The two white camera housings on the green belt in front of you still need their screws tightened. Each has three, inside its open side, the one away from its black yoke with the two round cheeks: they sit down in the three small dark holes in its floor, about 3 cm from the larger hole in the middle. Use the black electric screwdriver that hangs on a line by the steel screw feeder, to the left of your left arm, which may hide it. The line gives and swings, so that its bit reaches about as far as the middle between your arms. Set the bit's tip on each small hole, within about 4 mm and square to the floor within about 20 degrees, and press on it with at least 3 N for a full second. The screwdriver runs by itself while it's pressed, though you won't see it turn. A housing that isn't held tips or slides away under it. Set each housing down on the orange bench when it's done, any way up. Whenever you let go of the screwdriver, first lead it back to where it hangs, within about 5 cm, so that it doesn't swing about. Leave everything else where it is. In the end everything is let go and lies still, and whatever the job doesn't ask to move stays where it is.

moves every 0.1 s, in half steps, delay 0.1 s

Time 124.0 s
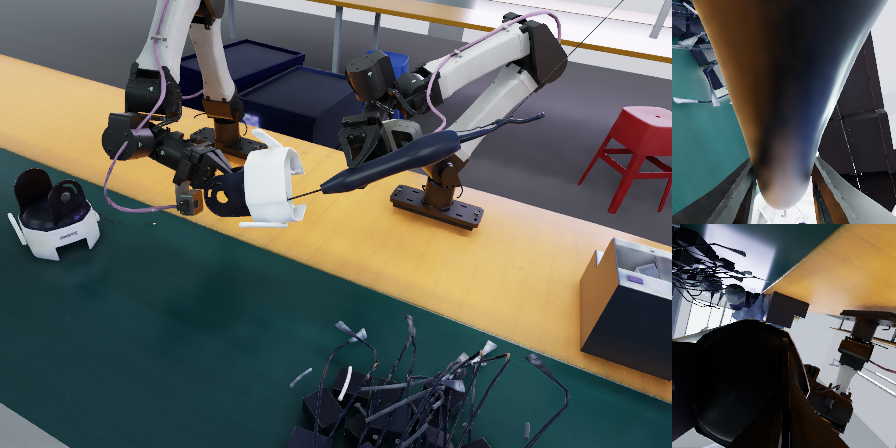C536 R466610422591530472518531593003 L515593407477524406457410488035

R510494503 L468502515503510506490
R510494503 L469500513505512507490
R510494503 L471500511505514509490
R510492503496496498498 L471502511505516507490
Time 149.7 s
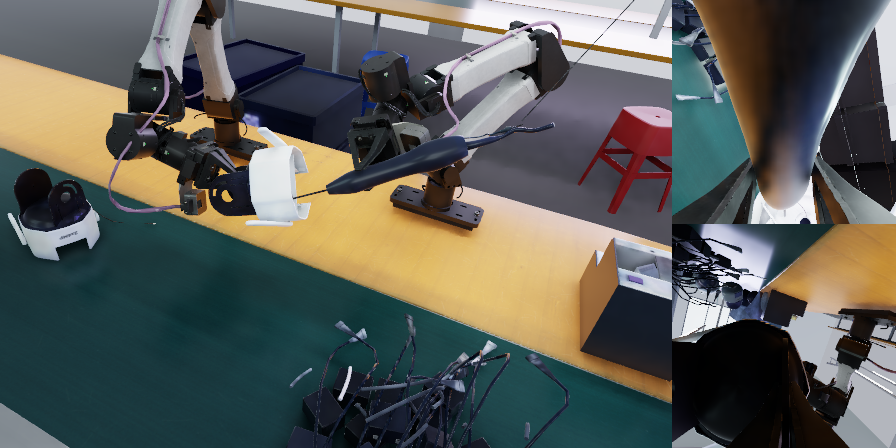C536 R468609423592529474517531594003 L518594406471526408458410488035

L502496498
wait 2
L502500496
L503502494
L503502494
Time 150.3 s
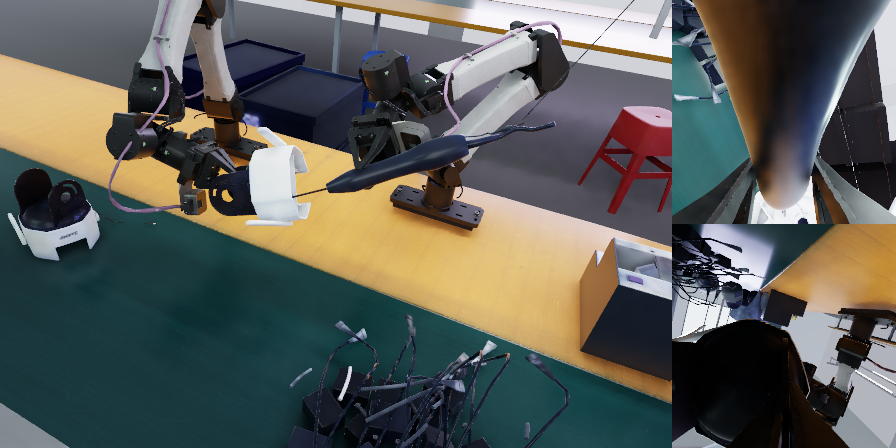C536 R468609423592529474517531594003 L518593406471525408458410488035

L500502496
hold
hold
hold
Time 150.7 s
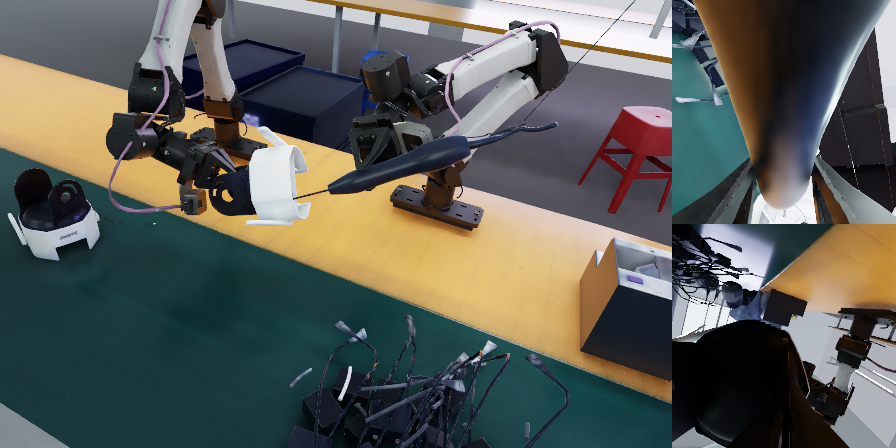C536 R468609423592529474517531594003 L518593406471526408458410488035

hold
hold
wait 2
L498504500
L500504500
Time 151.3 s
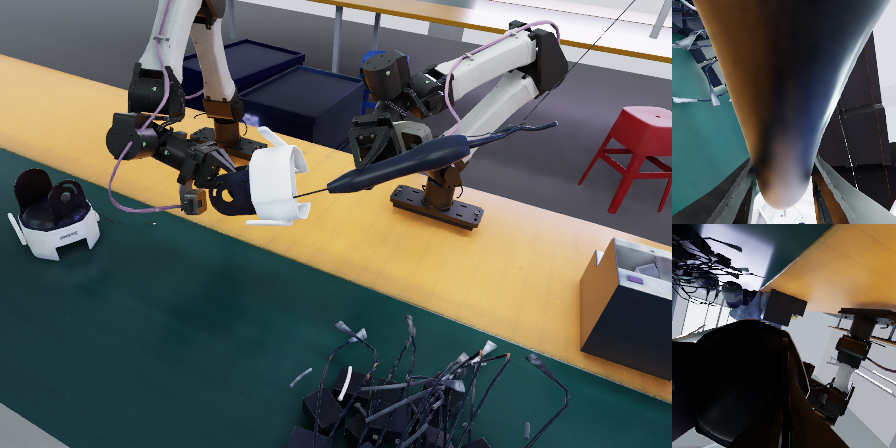C536 R468609423592529474517531594003 L518593406471525408459410489035

L500506500
L502506500
L502506502
L502506502
L502506500
L502506500
L502504500
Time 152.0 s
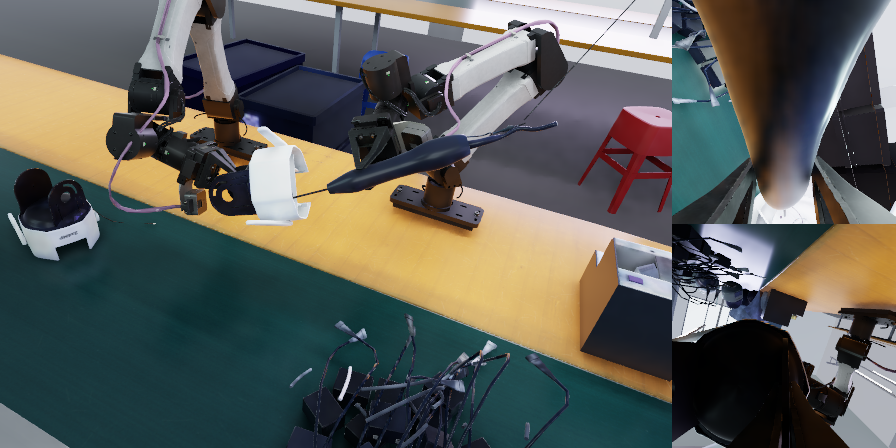C536 R468609423592529474517531594003 L518593405471525407459410489035

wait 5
L496506504
L489508505
L487508505
L492502503
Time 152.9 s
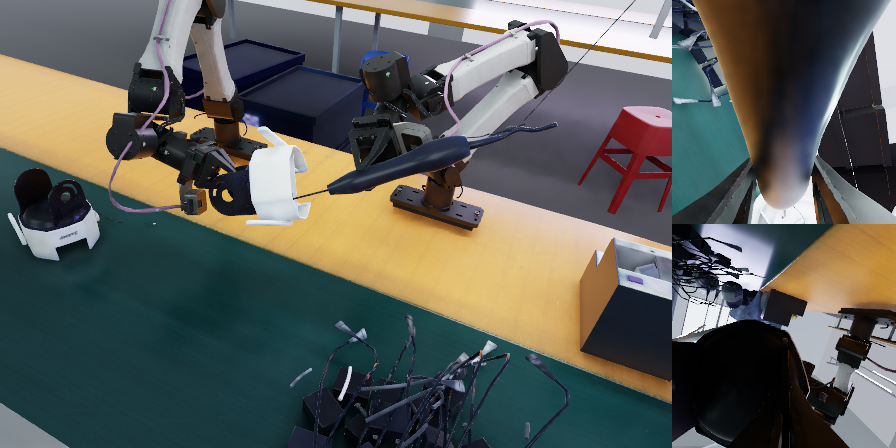C536 R468609423592529474517531594003 L518593405472525407459410489035

L494498501
L494496501
L494498503
L494496503
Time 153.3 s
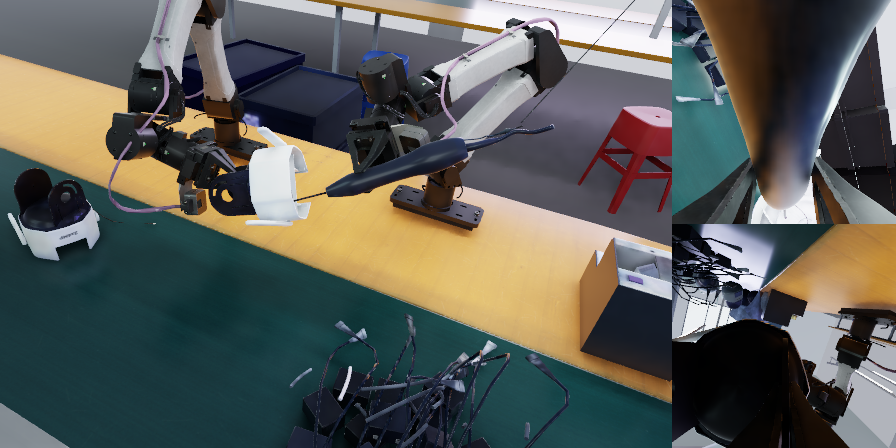C536 R468609423592529474517531594003 L518595406472526407458410488035

L494496501
L494496501
L494496501
L492496503
L488496503
L490496503
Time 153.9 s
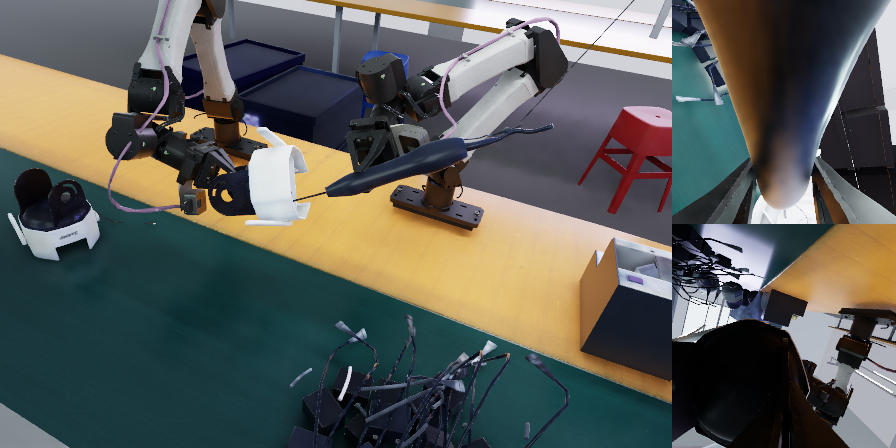C536 R468609423592529474517531594003 L517595406473525407458410488035

L490494501
L492494501
L492494501
L492494501
L492494501
L492494501
L492494501
L487494505
L481496506
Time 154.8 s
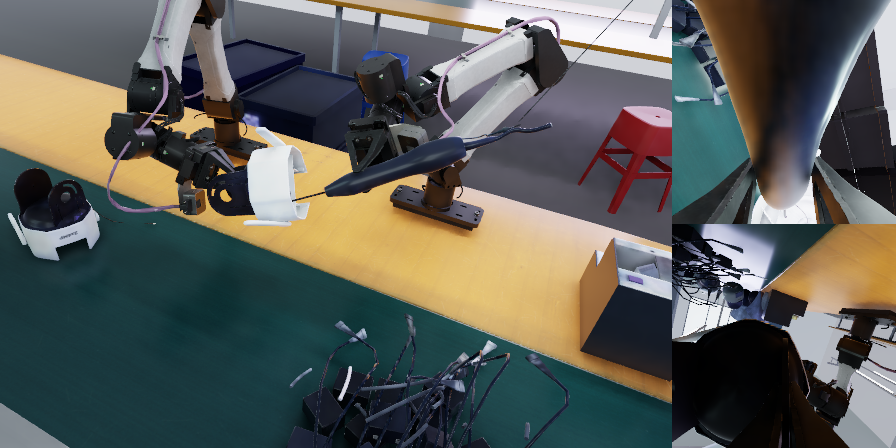C536 R467609423592529473517531593003 L517595406473525407458410488035

L477496508
L471498507
L469496509502506502490
R504496502 L465494509502508504490
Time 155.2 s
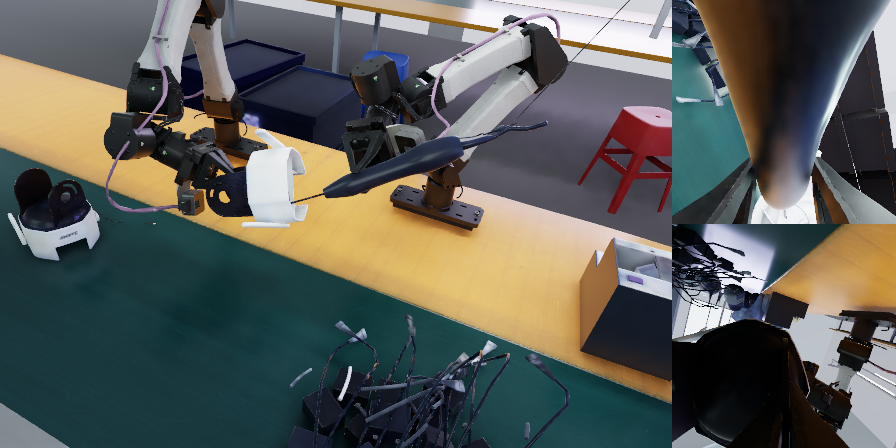C536 R467610422591530473518531593003 L516595406476524406458410488035

R506494503 L467492509502508504490
R506494503 L469490509501510506490
R508494503 L471488509503512506490
R508492503 L471486509503512506490
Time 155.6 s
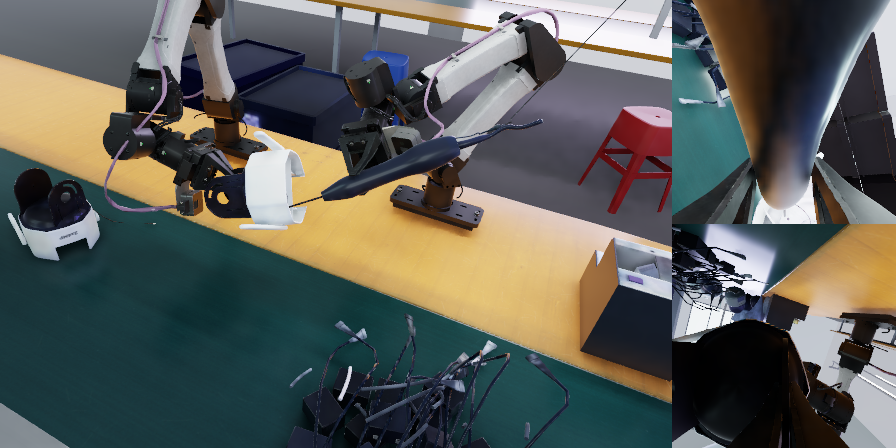C536 R466610422591531472518531593003 L516596406478524405457411488035

R508492503 L471488509504514504490
R508492503 L471488509504514504490
R508494503 L471488509504514504490
R506494503 L471490509504514504490
R506494503 L481488506504514504490
R506494503 L491486505504514504490
R506494503 L498486504504514504490
R506496501 L500488502504514504490
R500502498 L500494500504512502490
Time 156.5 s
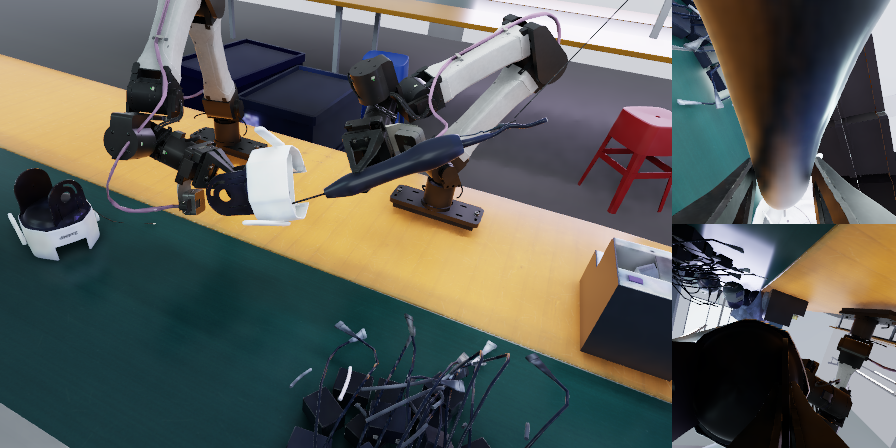C536 R467609423592529473518531593003 L517595406477523405458410488035

R496504498 L500498502504512500490
R492506495500504504498 L502500502504512498490
R492508495501504506498 L506500503504510498490
R490508495501506506498 L502502502504510496490
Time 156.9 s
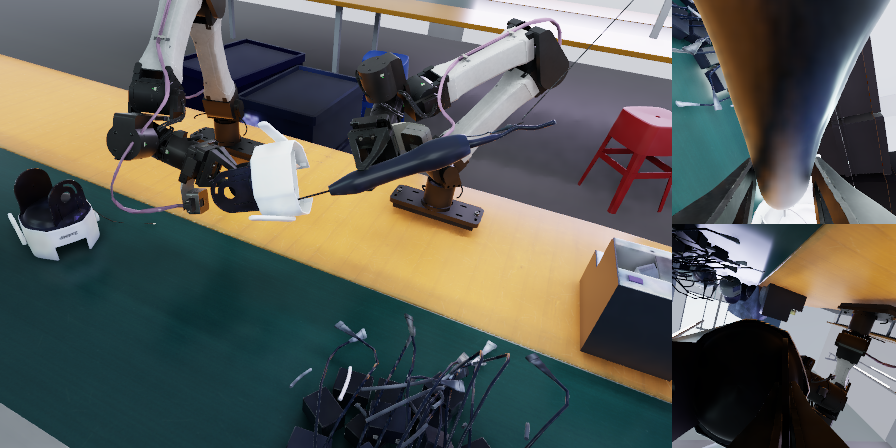C536 R469608423593526475516531594003 L519593406475523406460409488035

R489510493501506506498 L500504502502508496490
R487510493501506506498 L498506502503508494490
R486510495501506506498 L498506502503508494490
R488510495503506506498 L498506502503506494490
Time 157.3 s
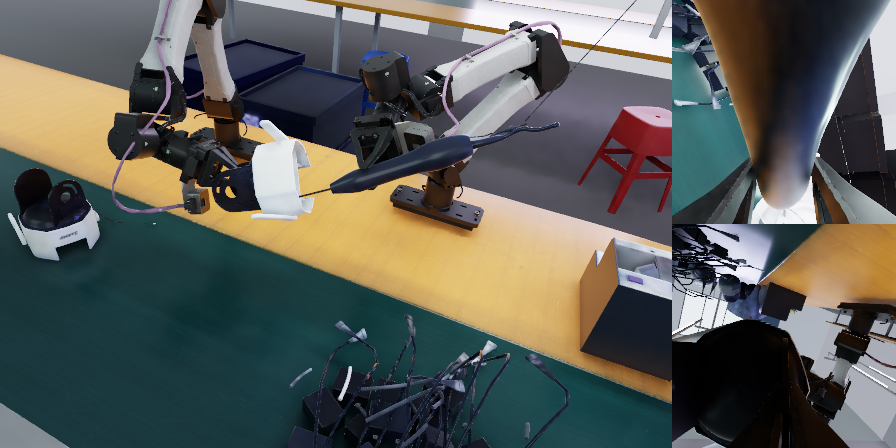C536 R469608423593526475516532593003 L519593406474523406461409488035

R490510495503506506498 L498508502503506494490
R492510497503504506498 L498508502503506492490
R494508497 L498508502503504494490
R496504500 L498506502503504494490
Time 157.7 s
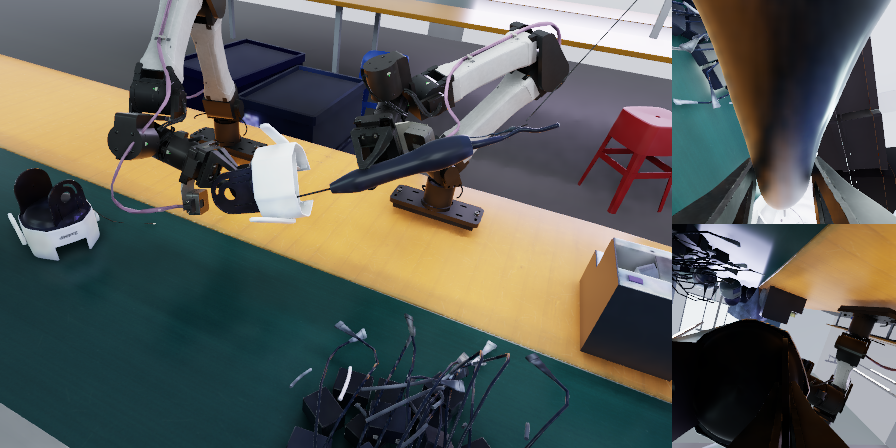C536 R469609423593528475516532593003 L519593406473524407461409488035

R496502500 L498506502
hold
hold
hold
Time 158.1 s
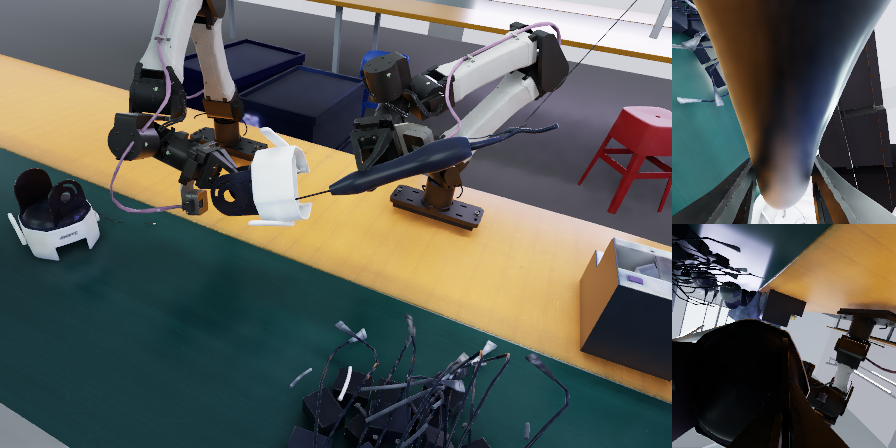C536 R469609423592530474516531594003 L519594406472525407459410488035

hold
hold
hold
hold
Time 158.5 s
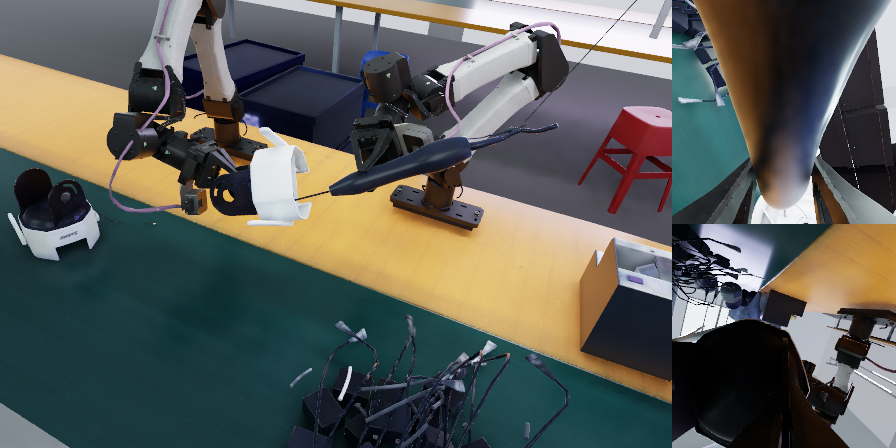C536 R468609423592530474516531594003 L519594406472526408458410488035

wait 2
L494498499
L490500501
L484498502
L486494503
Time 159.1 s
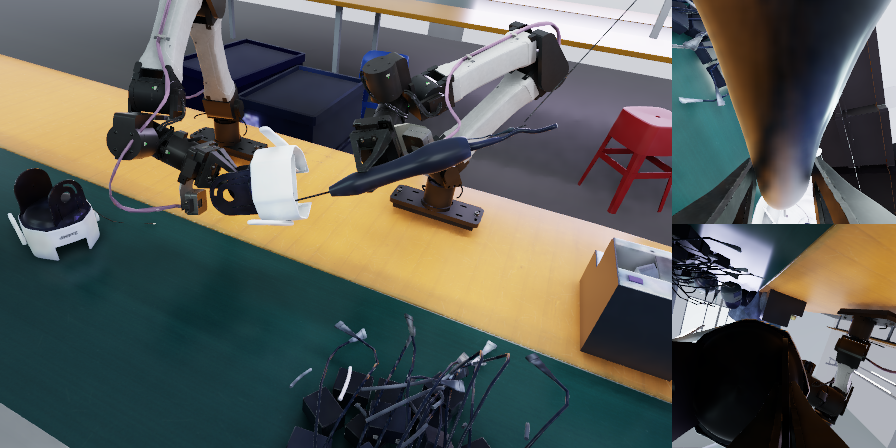C536 R468609423592530474516531594003 L519595406472526408457410488035

L490488501497498506490
L494482499495496510490
R504498500 L494480499495496510490
R504498500 L494478499495496512490
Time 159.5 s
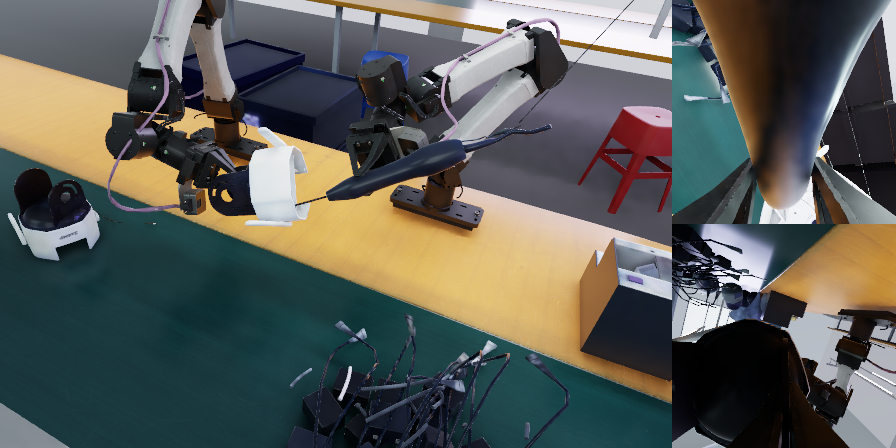C536 R468609423592530474517531594003 L518597406472528408455412487035

L494478499495496512490
L496478498495496512490
L496478498497496512490
L498480498497498510490
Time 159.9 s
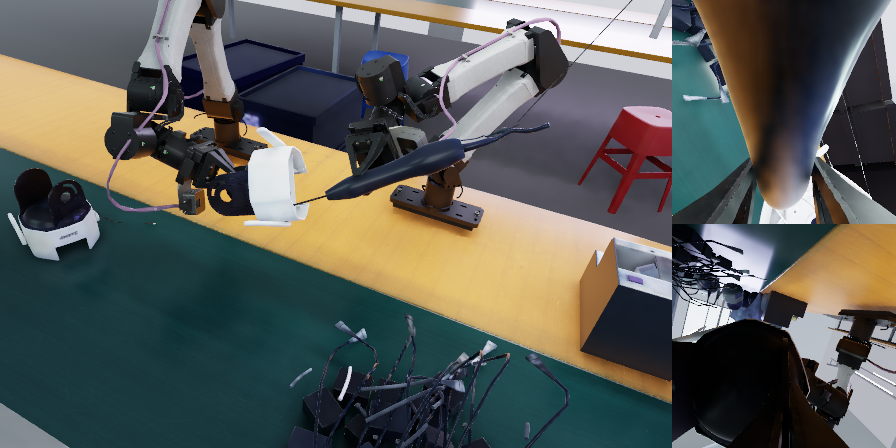C536 R467609423592530473517531594003 L517596407472527408455412488035

L498482498497498510490
L498484498497498508490
L496486498497498508490
L502482496497498508490
L509478493497498508490
L507478495497498508490
L507480495497498508490
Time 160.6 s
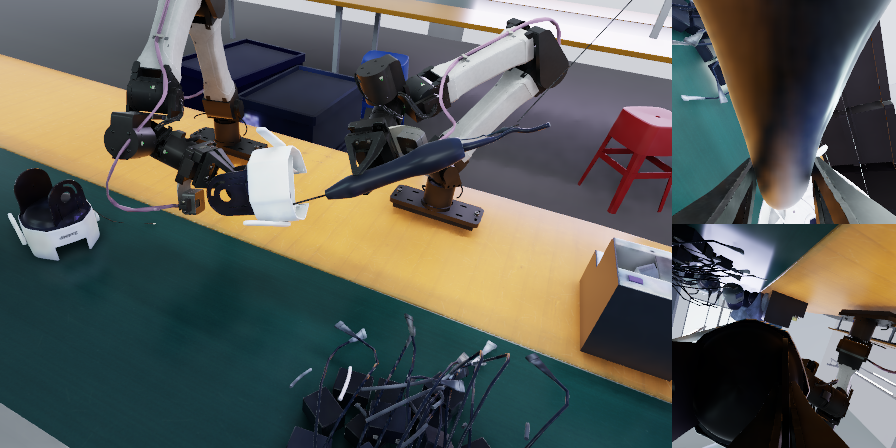C536 R467609422592530473517531593003 L517596407472527408456411488035

L507488495
L509492495
L507494495
L506494497
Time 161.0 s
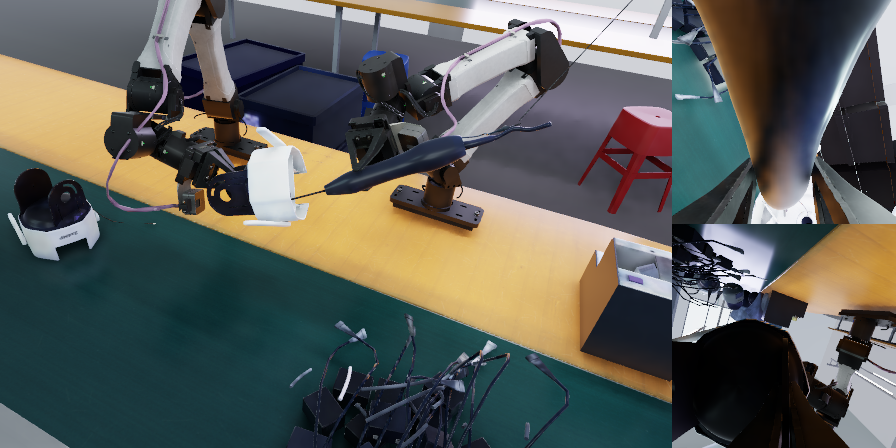C536 R467609422592530473517531593003 L517594407471526408457410489035

L506494497
L504496496
L504498498
hold
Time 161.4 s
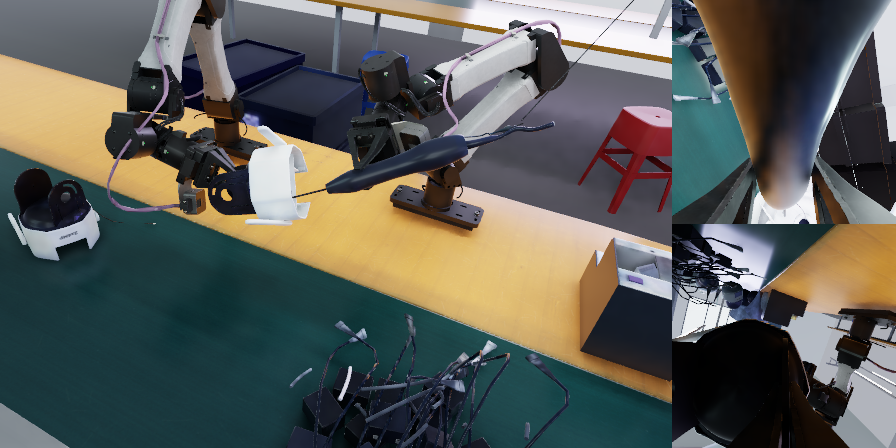C536 R468609423592529474517532593003 L518593406471525408458410489035

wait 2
L496502498
L490504499
L490504497
L494502497
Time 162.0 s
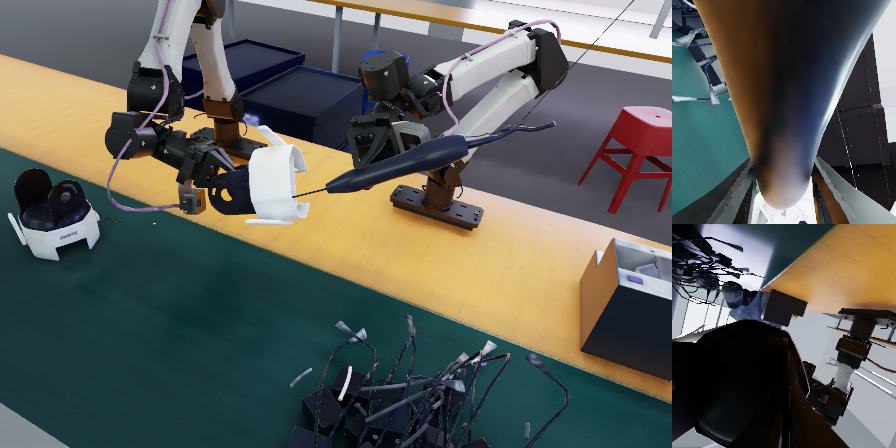C536 R468609423592529474517532593003 L517593406471524407459409489035

L496504500
L496506502
L496508502
L496508502
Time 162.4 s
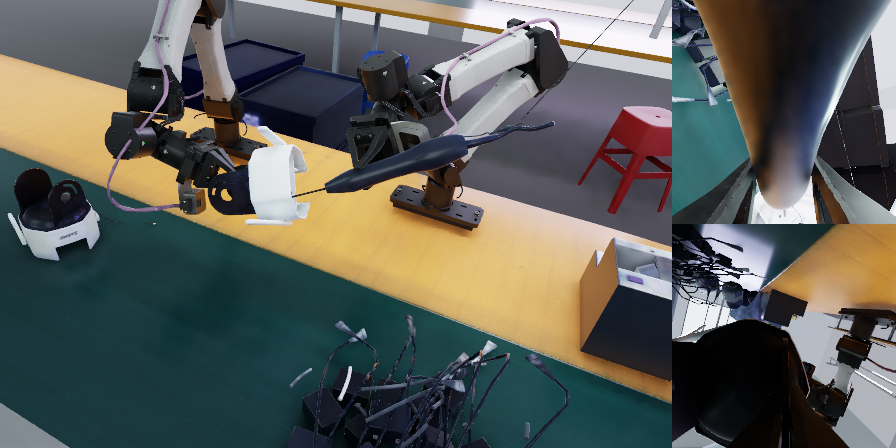C536 R468609422592529474517531593003 L517593405472524407460409489035

L498506502
L498504502
L498504502
L498504502
hold
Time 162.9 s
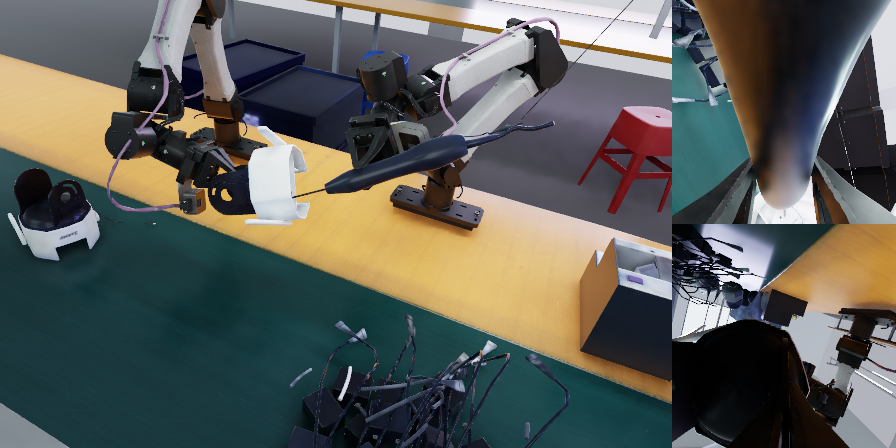C536 R468609422592529474517531593003 L517593405472524407459409489035

hold
L504502502
L510502503
L508504503
L508506501
L506508501
L506508501
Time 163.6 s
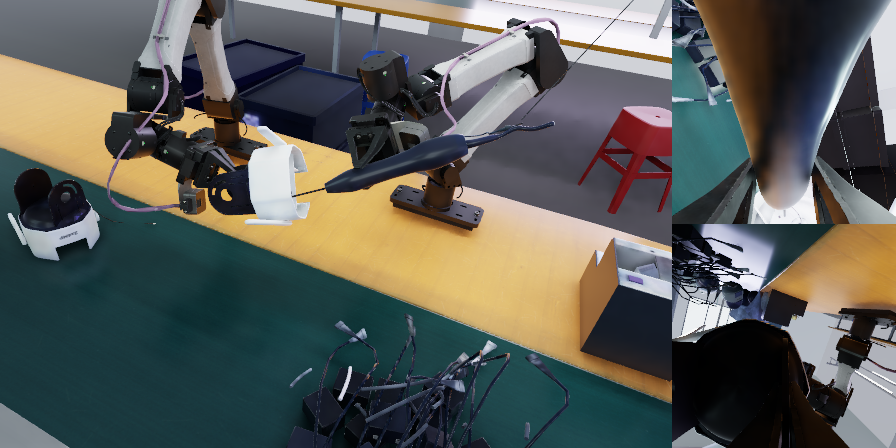C536 R468609422592529474517531593003 L517593405472524407460409489035

L506508501
L508508501
L506508501
L506510501
L504510500
L502510500
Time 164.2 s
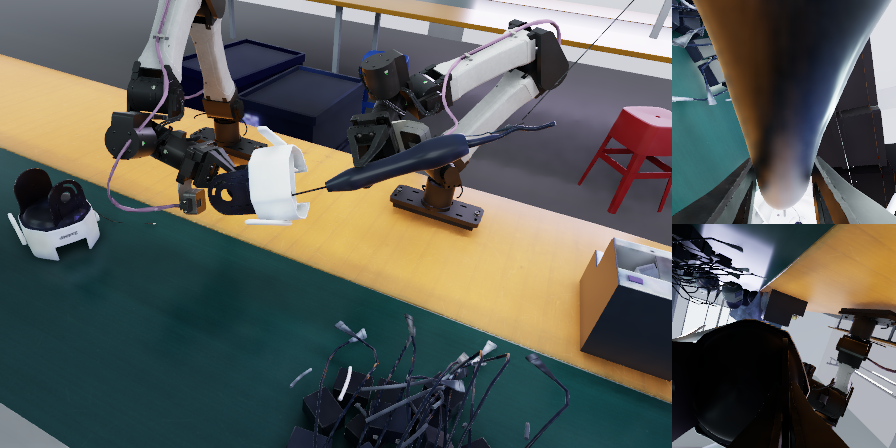C536 R468609422592529474517531593003 L517592406471524407460409489035

L502510500
L500508500
L500508502
L500506502
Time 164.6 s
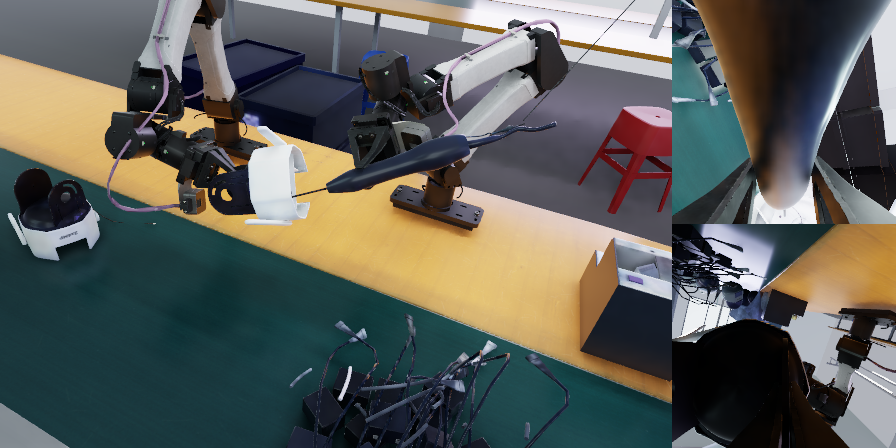C536 R468609422592529474517531593003 L518593405472524407460409489035

L500506502
L500506502
L500504502
hold
hold
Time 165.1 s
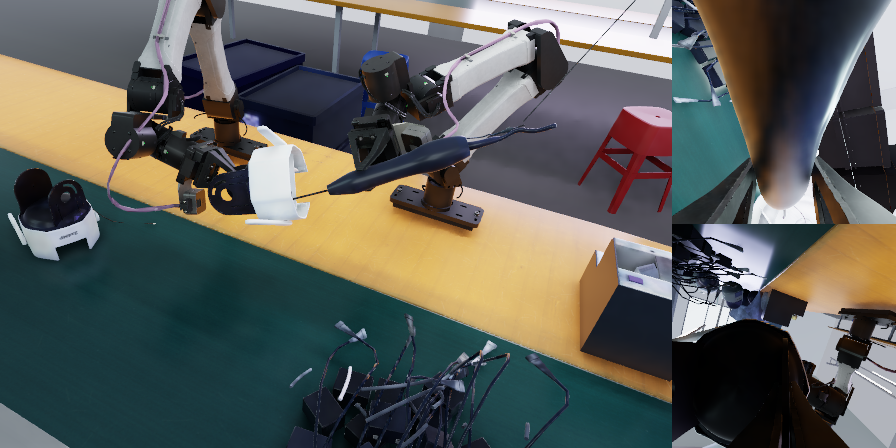C536 R468609422592529474517531593003 L518594406472525407459409488035

hold
L494502501
L488504503
L488504503
L490500501
L494496499
L494492499
